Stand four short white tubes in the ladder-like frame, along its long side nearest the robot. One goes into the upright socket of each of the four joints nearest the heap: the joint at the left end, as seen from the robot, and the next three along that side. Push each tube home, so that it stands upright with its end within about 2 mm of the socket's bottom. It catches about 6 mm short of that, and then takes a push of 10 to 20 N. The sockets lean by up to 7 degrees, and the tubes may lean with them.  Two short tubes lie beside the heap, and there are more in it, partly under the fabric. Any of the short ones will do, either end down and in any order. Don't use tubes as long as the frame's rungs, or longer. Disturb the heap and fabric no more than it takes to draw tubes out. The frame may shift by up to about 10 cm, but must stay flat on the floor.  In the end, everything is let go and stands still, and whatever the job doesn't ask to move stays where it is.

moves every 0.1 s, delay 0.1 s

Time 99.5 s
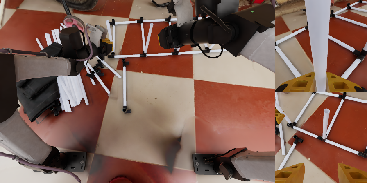C568 R523584338459567562587509548039 L468613362562531572574505433011

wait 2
L498501500
L497501499
L495501499
L494502498
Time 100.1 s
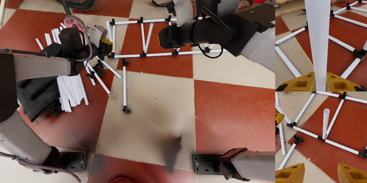C568 R523584338459567562587509548039 L467613361563531571574505433011

L496502499
L498502500
hold
hold
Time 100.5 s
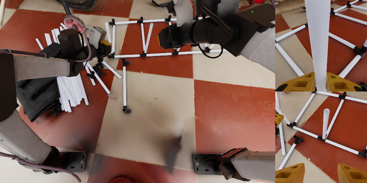C568 R523584338459567562587509548039 L466614361562532571574504433011

hold
hold
hold
hold
hold
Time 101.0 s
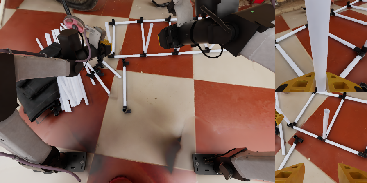C568 R523584338459567562587509548039 L466614361563532571574505433011

hold
L501501499
L502503498
L502506498
L501507499
L501508499
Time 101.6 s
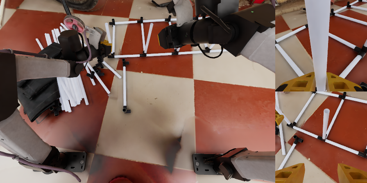C568 R523584338459567562587509548039 L466615361563531572574505433011

L501508499
L501510499
L501511500
L500511499
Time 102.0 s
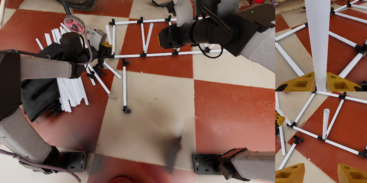C568 R523584338459567562587509548039 L466617361563531572574505433011

L500510499
L496533492492498502490
L491560485483496504490
L485585474475494507490
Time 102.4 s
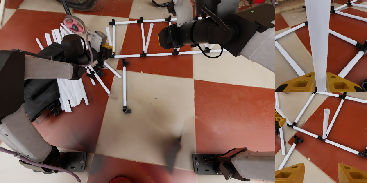C568 R523584338459567562587509548039 L466619361563530572574506433011

L480609463467493509490
L478617456464492510490
L474630448460491511490
L474625448461491511490
L474625448461491511490
L476620451463491510490
L477614454464492510490
L484580470475494507490
L492546486486496504490
L497518494494498502490
L503492502502500499490
L502496501
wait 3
L501499500499500500530
L501499501500500500530
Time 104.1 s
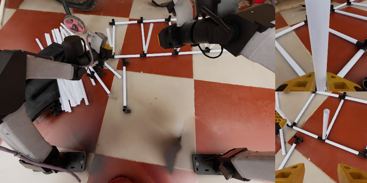C568 R523584338459567562587509548039 L466620361563531571574505433015

L501497501500500500520
L501495501
L500494501
L499491500
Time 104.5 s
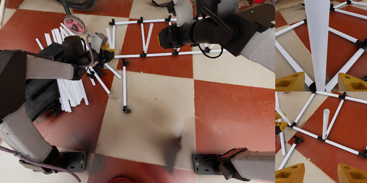C568 R523584338459567562587509548039 L466621360563531571574505433039

L498489498
L496486497
L490480491
L485473485
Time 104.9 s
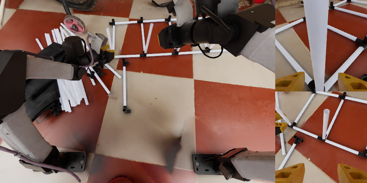C568 R523584338459567562587509548039 L465622360563533570574503433039

L481461479505501500500
L481454474506502500500
L486456473506502500500
L491462474506503500500
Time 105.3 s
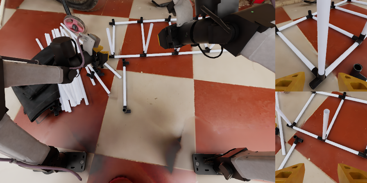C568 R523584338459567562587509548039 L459616353561534571575503434039

L496472480505503500500
L497478485504502500500
L498484491503502500500
L499486494504502500500
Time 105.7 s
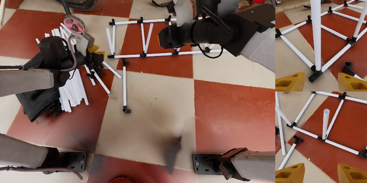C568 R523584338459567562587509548039 L457610347562533571574503433039

L499486496504502500500
L499486496504501500500
L499486497504501500500
L499486497504501500500
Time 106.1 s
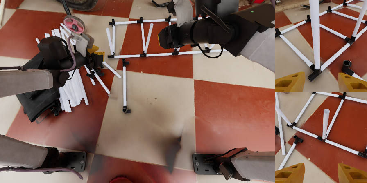C568 R523584338459567562587509548039 L457610347562533571574503433039

L499487498504501500500
L500493499
L500498499
hold
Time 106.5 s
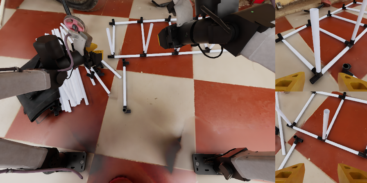C568 R523584338459567562587509548039 L457607346563531571574505433039

hold
hold
hold
hold
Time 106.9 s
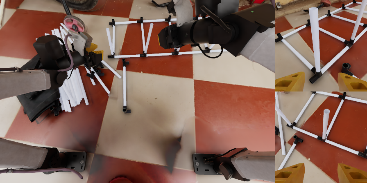C568 R523584338459567562587509548039 L457607346563531571573505432039

hold
hold
hold
hold
